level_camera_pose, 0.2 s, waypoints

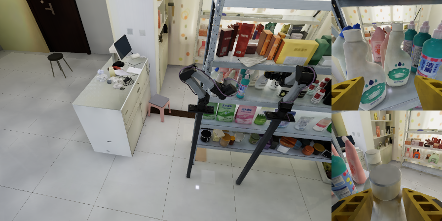R 899 850 1386, -39 12 91, 92 1 39, 39. L 488 853 1200, 39 9 92, 92 2 -39, 72. Camera 1031, 0 69 72, 100 0 0
R725712597461512591592501539039 L622713550539509592592502461072

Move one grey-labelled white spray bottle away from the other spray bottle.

R725712597462512592592501539014 L622713550539509592592502461073
